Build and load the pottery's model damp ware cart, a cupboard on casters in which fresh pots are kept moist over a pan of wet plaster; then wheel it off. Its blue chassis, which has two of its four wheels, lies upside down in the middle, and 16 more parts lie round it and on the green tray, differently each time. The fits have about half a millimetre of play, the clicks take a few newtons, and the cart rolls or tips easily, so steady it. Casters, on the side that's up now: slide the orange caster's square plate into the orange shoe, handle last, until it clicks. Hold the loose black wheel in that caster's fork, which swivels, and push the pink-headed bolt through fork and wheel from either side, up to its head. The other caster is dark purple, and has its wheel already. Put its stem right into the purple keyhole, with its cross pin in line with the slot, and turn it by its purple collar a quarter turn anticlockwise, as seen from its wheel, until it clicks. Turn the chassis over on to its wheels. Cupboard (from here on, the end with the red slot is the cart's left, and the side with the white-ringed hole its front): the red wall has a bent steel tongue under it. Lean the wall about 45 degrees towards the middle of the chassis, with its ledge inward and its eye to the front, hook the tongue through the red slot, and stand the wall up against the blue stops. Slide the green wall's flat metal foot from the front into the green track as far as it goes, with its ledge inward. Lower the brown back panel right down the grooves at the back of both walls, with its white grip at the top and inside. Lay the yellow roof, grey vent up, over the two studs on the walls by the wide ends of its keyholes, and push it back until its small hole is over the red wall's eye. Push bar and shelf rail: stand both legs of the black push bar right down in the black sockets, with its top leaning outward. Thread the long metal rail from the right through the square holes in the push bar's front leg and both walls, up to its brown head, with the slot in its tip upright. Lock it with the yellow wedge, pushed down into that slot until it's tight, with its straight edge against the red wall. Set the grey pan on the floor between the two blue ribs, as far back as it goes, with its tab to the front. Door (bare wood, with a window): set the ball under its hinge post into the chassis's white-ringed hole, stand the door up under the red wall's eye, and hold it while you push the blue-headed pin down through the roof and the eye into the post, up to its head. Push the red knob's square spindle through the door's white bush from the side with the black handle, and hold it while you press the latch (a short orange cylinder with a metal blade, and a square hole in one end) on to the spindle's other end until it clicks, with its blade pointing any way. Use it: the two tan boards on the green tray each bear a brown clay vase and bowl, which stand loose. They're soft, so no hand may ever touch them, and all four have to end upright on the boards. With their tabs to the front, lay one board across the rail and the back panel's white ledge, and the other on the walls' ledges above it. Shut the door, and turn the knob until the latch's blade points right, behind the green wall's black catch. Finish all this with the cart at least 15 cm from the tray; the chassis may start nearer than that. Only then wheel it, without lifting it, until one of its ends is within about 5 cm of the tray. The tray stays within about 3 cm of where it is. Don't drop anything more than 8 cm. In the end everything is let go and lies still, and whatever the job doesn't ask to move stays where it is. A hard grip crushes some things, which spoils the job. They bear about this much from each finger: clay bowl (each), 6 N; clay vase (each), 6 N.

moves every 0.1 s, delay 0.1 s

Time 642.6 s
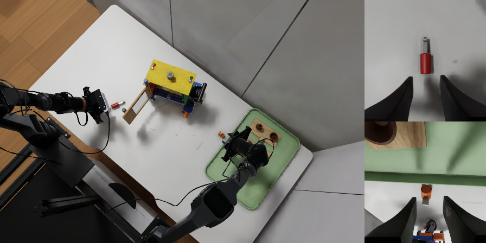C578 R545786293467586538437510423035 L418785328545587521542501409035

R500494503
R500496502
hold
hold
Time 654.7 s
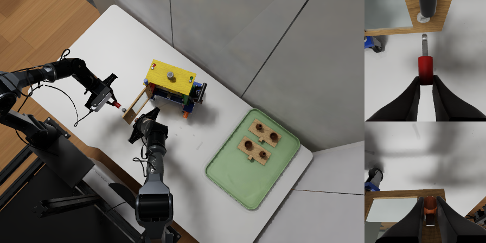C578 R456768307461587532438502421017 L429768327540587471439502421017

R499496505 L503500495
R500497505 L503500495
R500498503 L503501495
L502501494
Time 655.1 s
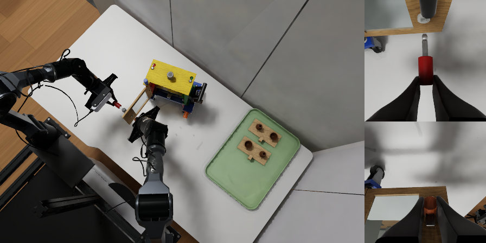C578 R456767308461586533438502421017 L429768327540587471439502421017

L502501494
L502501494
L502501494
L502501494
L502501495
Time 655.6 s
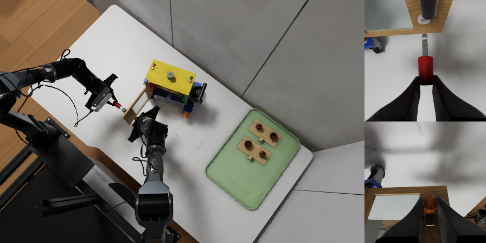C578 R456767308462586533438503421017 L430767327541586470439502421017

L501501496
L500501497
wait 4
R498501501 L501501498
R496501502 L502501497500499501490
R495501503 L504501497
